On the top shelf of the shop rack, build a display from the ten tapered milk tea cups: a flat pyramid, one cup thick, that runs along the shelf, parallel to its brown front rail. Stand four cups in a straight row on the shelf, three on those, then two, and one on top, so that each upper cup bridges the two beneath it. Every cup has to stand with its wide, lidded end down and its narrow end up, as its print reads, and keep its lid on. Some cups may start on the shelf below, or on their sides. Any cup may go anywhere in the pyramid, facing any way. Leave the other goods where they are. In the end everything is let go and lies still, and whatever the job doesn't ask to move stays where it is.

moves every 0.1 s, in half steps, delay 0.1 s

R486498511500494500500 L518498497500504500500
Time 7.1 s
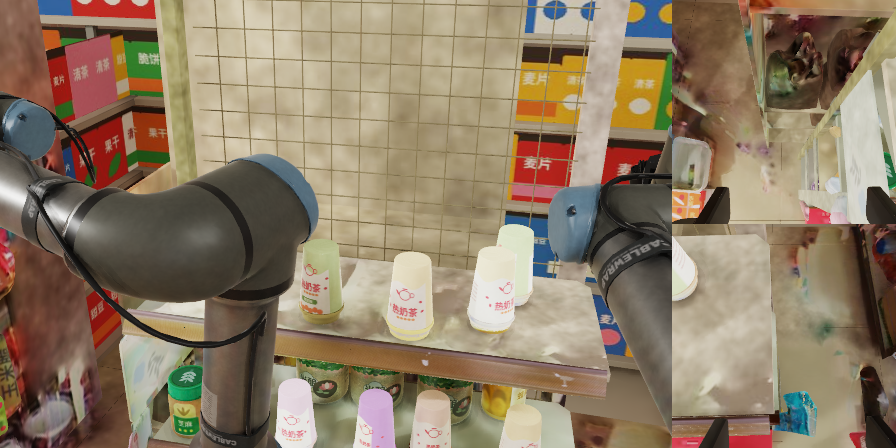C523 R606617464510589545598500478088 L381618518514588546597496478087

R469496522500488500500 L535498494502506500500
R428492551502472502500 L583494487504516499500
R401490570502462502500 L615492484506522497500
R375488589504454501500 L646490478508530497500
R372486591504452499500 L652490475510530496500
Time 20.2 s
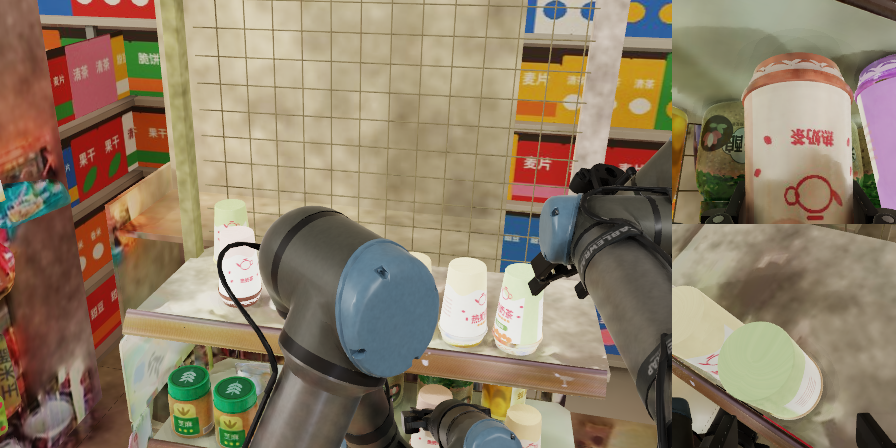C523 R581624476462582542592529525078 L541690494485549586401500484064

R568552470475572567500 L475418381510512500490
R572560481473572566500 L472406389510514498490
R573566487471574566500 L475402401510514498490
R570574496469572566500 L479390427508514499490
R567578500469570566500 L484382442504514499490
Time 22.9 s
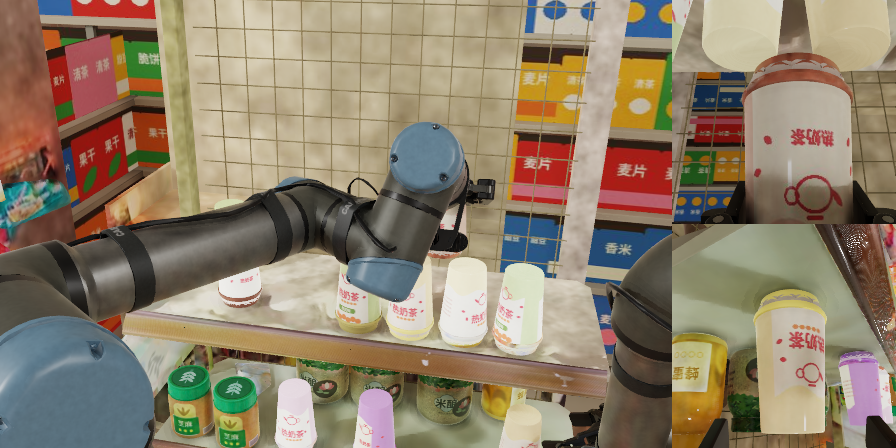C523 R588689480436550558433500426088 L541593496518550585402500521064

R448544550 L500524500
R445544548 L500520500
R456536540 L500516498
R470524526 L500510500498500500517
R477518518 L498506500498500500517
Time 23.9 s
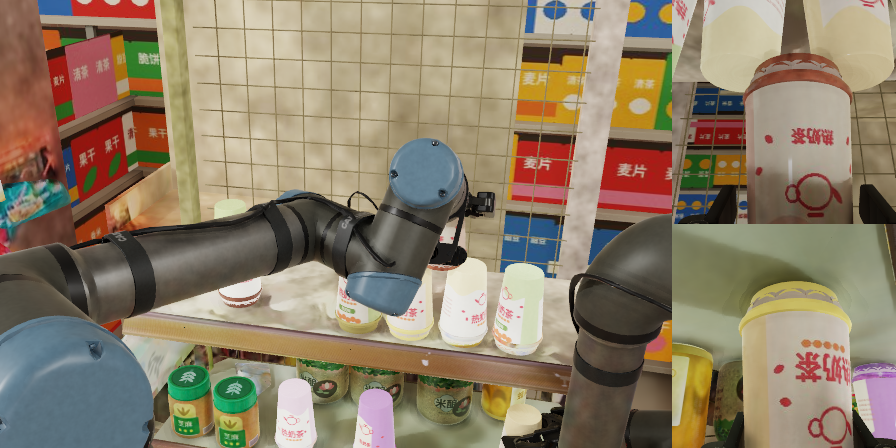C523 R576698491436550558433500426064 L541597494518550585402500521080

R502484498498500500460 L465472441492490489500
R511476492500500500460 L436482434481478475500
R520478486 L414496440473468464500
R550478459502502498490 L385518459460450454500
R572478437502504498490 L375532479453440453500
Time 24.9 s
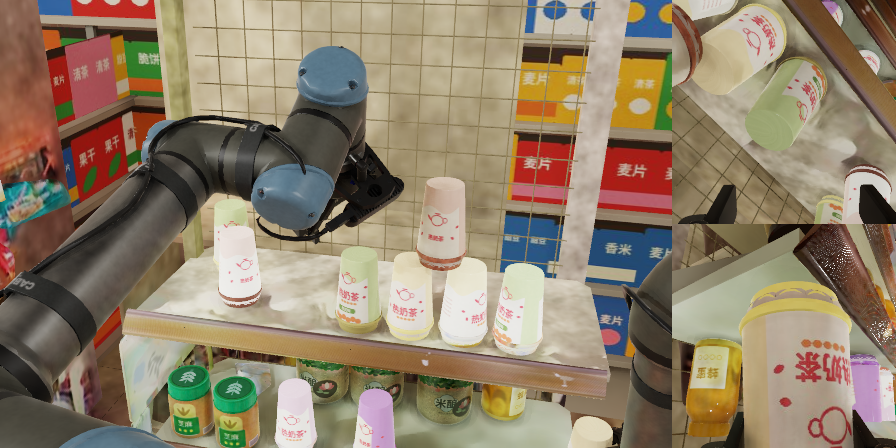C523 R598686469441547565427504431064 L498601488500585553426536443080

R528408426506516497490 L372526583446432461507
R499388445499516494490 L376528583448434460507
R483376452495516493490 L377530585450434458500
R461360464493516493490 L384530581452438460500
R450358472493516495490 L390528578456442459500
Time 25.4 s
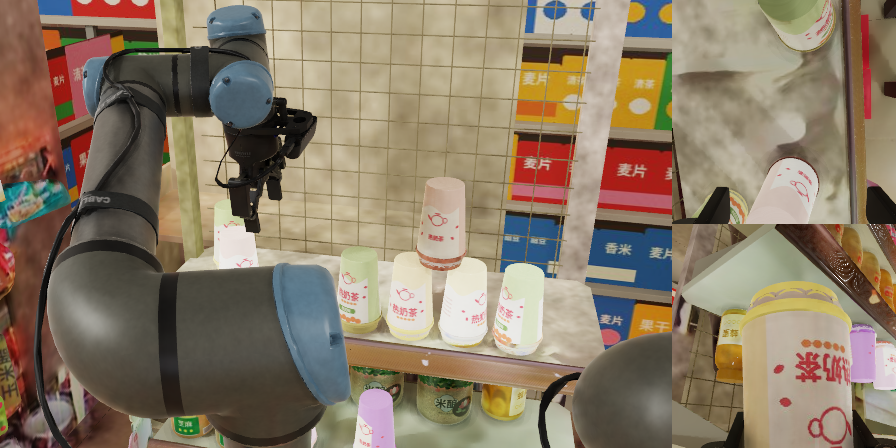C523 R601662454452549573419507441064 L470608507510598516478518404087

R442356484495514497490 L421520557467458471500
R440356492496512499490 L444516538478472479500
R438356507496506503490 L476508516490488492500
R437356513497504505490 L489504508497494494500
R438362529499500506490
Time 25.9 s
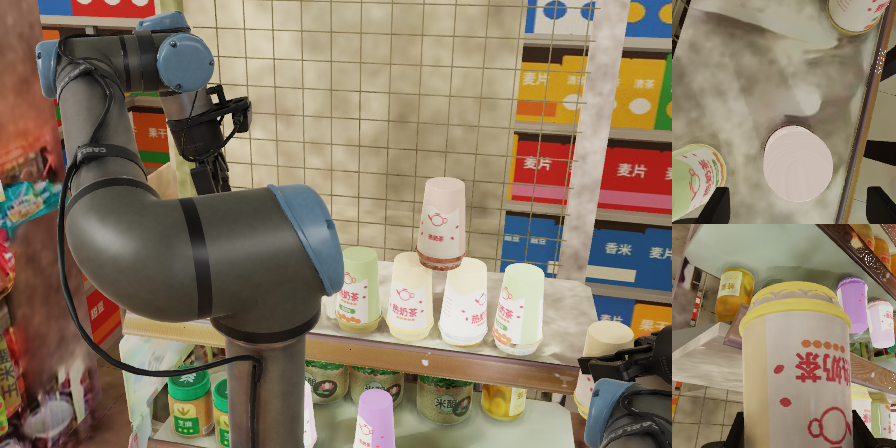C523 R588629452459552575414506449064 L455612517526597501505500400087

R438364537499498508490
R435376558499494508490
R433382571497494509490
R428408598497496507490
R428426612499496504490
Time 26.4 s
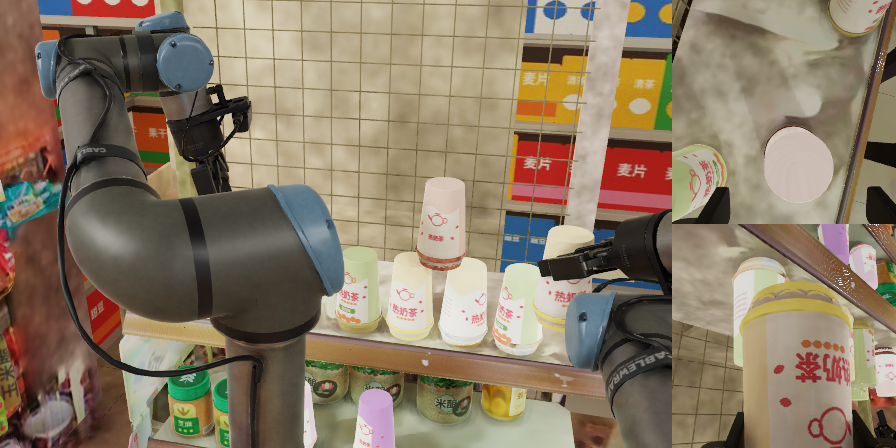C523 R573600463454550573416500446064 L455612517526597501505500400087

R430460624
R436478623
R453498593500502498490
R471504564
R488504526
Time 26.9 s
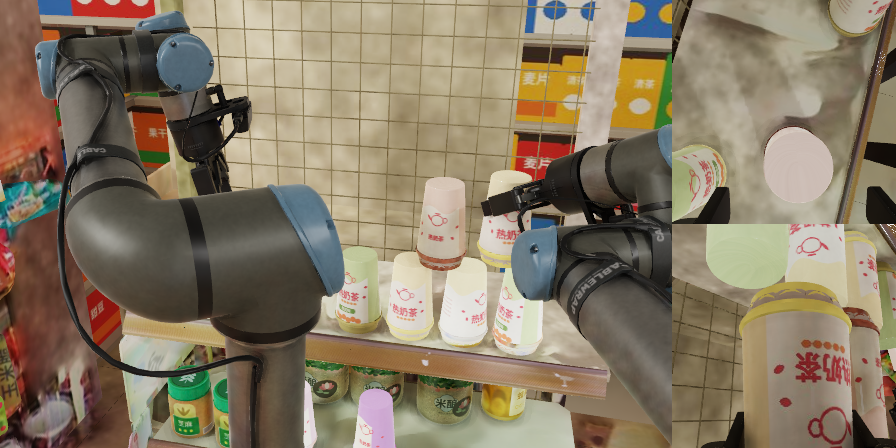C523 R559592488453550572416500446064 L456612517526596501505500400087

R494502513
hold
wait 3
R500508500 L502512500
R500516500 L506526499
R500524500 L514552498
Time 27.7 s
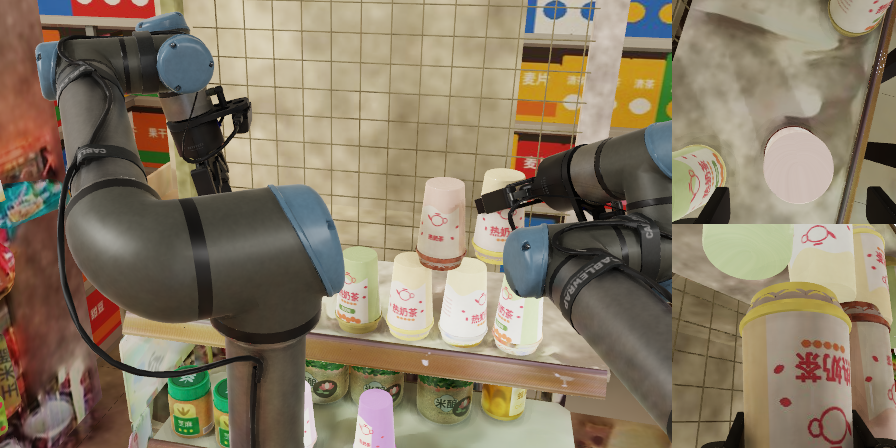C523 R558593491453550573416500446064 L456613517526596501505500400087

R500524500 L520570499
R500520500 L520570499
R500516500 L516558499
R500510500500500500517 L512538500
R500506500500500500517 L510528498
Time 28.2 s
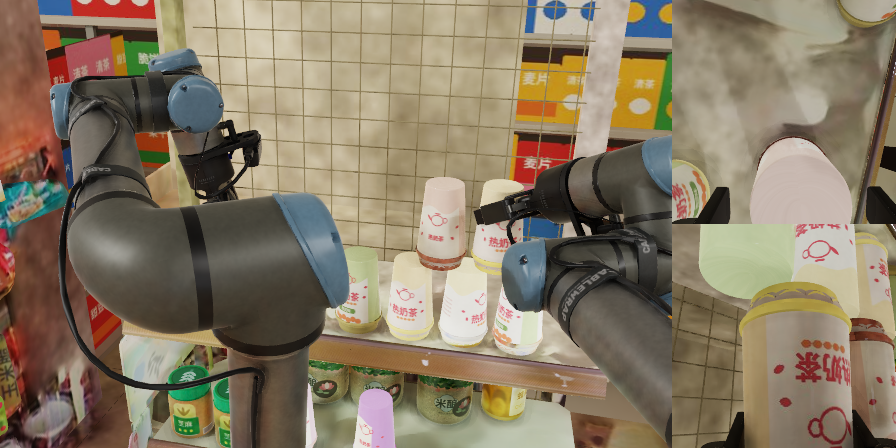C523 R558597491453550573416500446064 L459626517526596501505500400087

R502504500500500500517 L506514499500500500460
R502502498500500500514 L502506500500500500460
R508494486 L500502502500500500460
R514486475 L500500500500500500460
R518480454508494499500 L502488500500500500460
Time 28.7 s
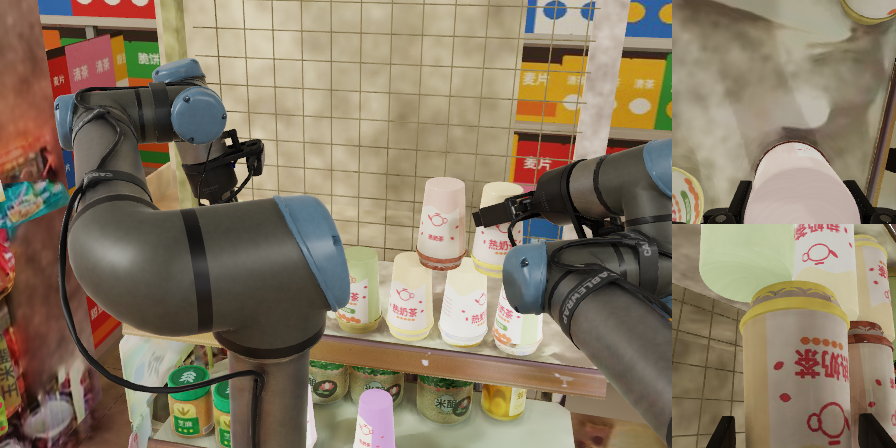C523 R559597489453550573416500446080 L460629517526596501505500400062

R518478440516490497500 L502474500498500500460
R501494423533480492500 L516444497500496500460
R483510414545472490500 L530426495500490500490
R454534409562460485500 L562406485500482500490
R437544409572456481500 L583396477498474500490
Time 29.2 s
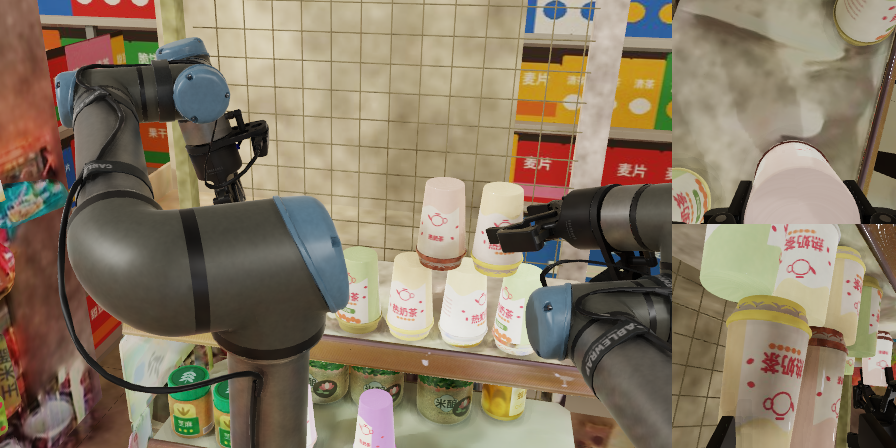C523 R559596474445536575425517436080 L464619516526596502509500400061

R414556426575452477500 L602396468500470500490
R404556440571452477500 L606400465500470500490
R386562461565450478500 L615412460502470500490
R375566471564450481500 L621420459500468500490
R367576481560454481500 L628448455500468502490
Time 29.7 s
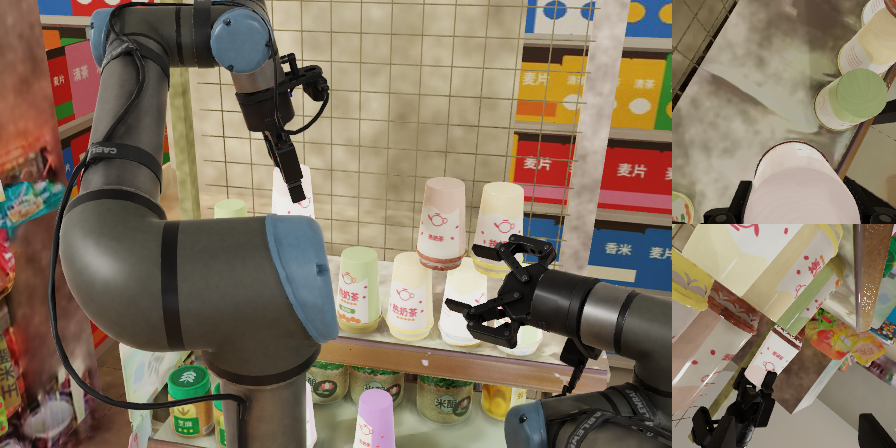C523 R538608460421507561457564437080 L487597508525596508532500405061

R369584480558456482500 L632464455500470502490
R373594480556462482500 L630490455500474500490
R379600481556468484500 L622496456500476500490
R389612483556476484500 L590504468500484500490
R398620487558482482500 L563504479498488500490
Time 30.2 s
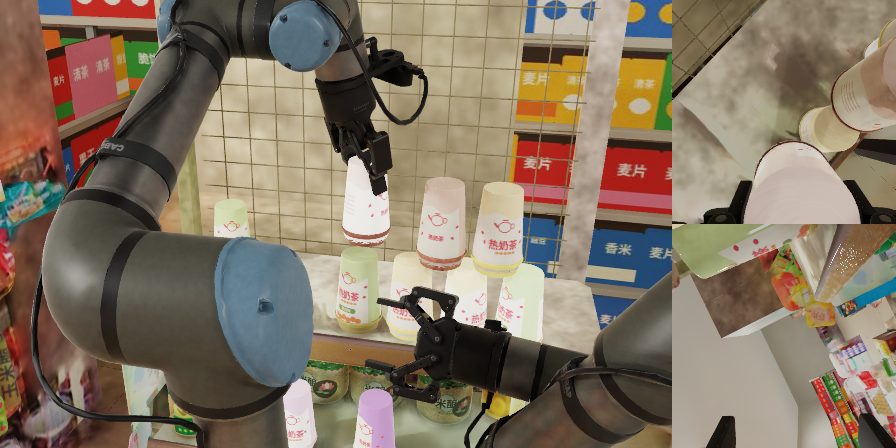C523 R509627455406497535483592465080 L515591498522597513551500414061

R418632496563492477500 L525502494
R430640504569498474500 L512502498
R459646521573508465500
R479648532576514460500
R515636548579518454500
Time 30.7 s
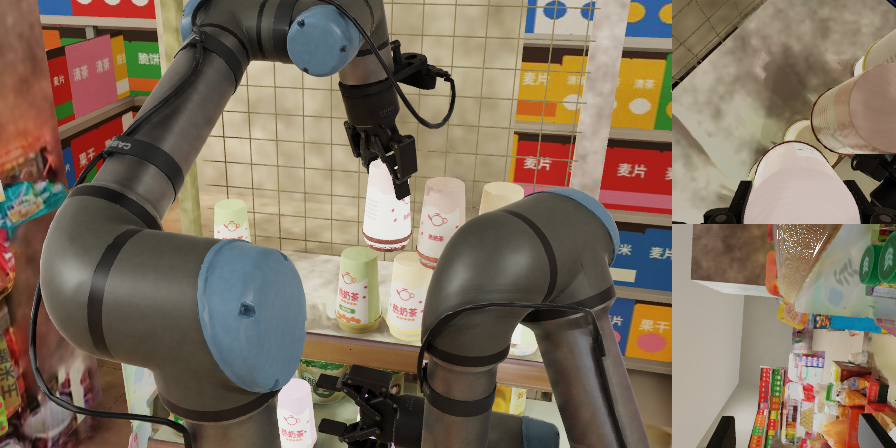C523 R493658456405500531506599516080 L521592496522597513555499416061

R534628557579518450500
R565606568575518444507
R581596571573518443507
R599578578569516439507
R607570579566514438500
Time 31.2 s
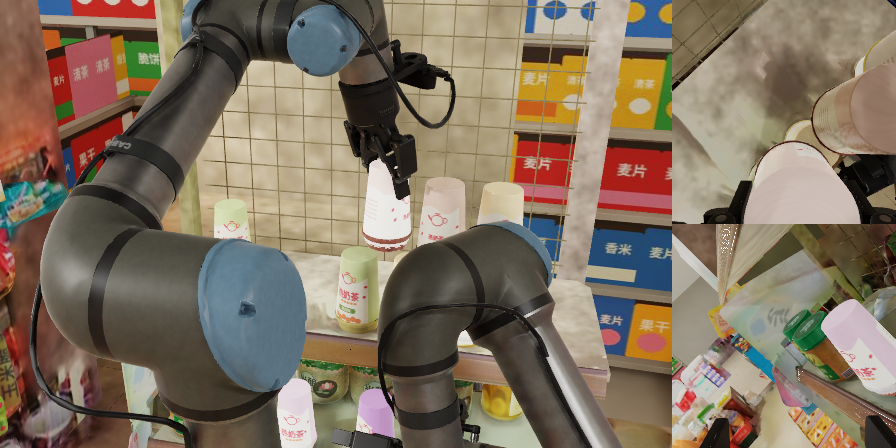C523 R505684470414515548546562563087 L521592496522597513555499416061

R609552580562512438500
R606540575559508441500
R579524557543506456500
R554512541529504469500
R522504519512502488500
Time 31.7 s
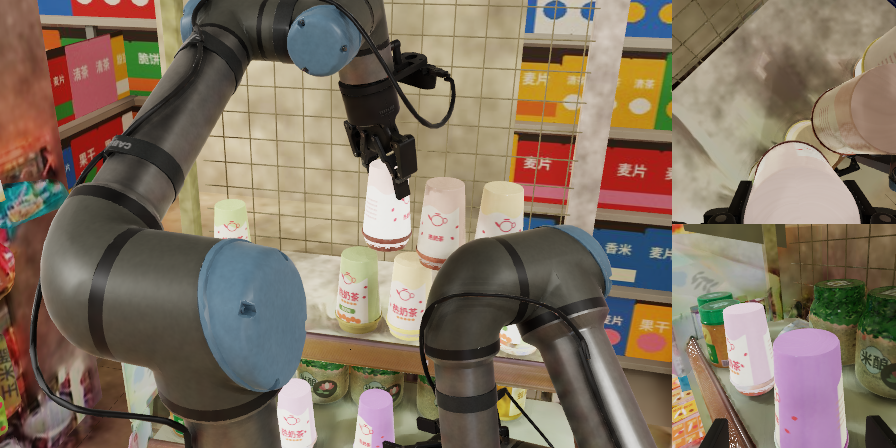C523 R526694486427525564567505574087 L521592496522597513555499416061

R510500508505500495500
R502500500
R502500500
hold
hold
